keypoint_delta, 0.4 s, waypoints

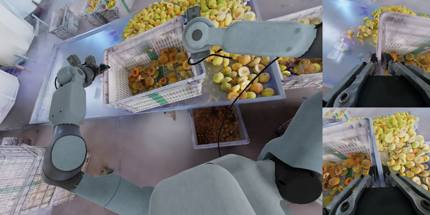R -36 530 502, -10 75 65, 99 9 5, 16. L -559 525 490, -10 73 68, 97 -9 23, 15. Camera 1234, -34 89 31, 93 36 0

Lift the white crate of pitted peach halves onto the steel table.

R524482503525495509492493505 L533480552504493505532490516
